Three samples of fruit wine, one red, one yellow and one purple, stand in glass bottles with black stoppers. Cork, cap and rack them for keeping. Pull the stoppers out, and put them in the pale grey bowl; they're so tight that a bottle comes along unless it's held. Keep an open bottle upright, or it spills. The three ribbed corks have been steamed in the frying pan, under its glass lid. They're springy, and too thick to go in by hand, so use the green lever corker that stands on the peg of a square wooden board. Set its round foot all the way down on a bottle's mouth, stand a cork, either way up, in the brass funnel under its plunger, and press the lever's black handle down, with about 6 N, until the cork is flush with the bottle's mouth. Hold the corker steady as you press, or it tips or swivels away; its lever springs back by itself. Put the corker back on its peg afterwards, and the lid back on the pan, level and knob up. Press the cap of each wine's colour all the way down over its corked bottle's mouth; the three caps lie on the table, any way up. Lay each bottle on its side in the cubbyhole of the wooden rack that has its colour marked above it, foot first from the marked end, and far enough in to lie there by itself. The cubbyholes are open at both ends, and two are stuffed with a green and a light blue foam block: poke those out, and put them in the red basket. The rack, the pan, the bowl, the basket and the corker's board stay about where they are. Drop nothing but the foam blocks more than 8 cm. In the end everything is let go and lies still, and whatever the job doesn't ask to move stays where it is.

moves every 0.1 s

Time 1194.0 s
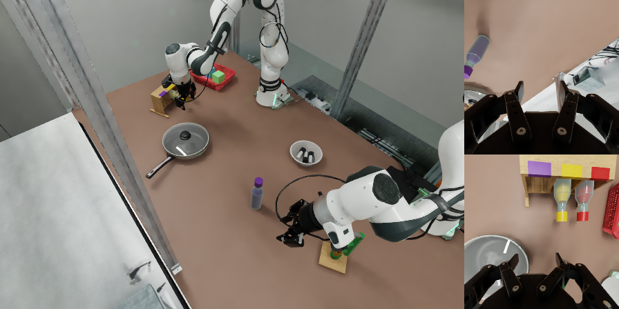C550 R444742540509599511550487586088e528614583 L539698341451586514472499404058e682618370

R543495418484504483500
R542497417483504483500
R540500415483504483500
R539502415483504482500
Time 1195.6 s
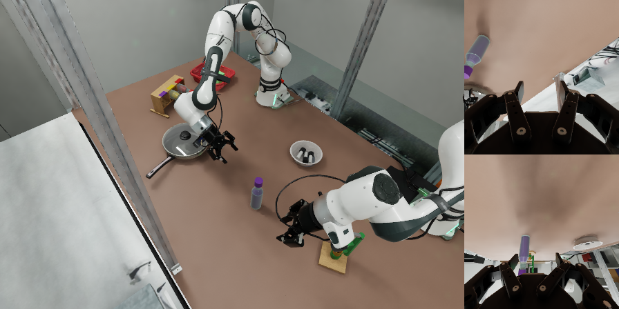C550 R505742446569558457555497584088e507634561 L539698341451586514472499404058e682618370

R525499419485506484500
R520499424486506485500
R516500433488506487500
R513500439489507489500
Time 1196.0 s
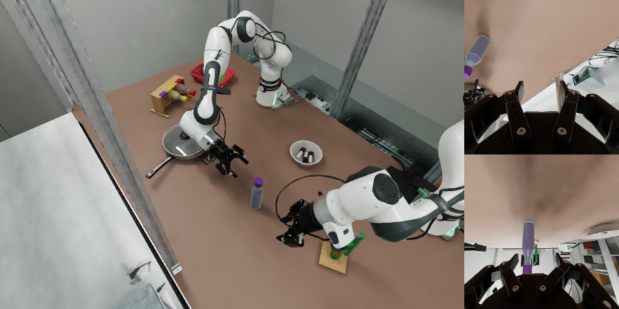C550 R517743428576543451555498583088e502646553 L539698341451586514472499404058e682618370

R510502448491506491500
R509502455493506494500
R504501465495506496500
R500500471496506497500
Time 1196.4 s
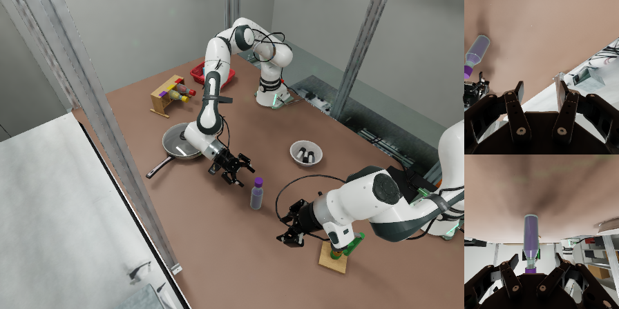C550 R523745419578536449556498583088e501653548 L539698341451586514472499404058e682618370

R494498479497506498500
R490497483497505499500
R488496486497505499500
R487496487497505499500
